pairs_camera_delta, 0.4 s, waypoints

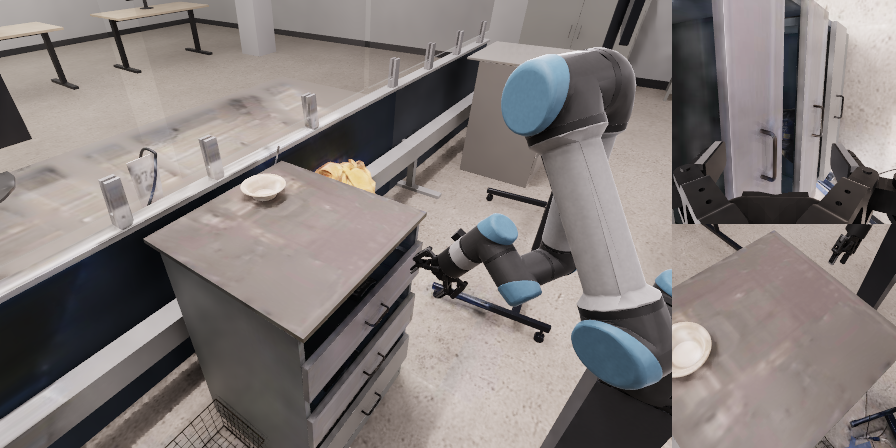R 244 160 1084, -40 52 75, 70 71 -12, 85. Camera 1511, -2 -81 -59

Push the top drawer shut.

done
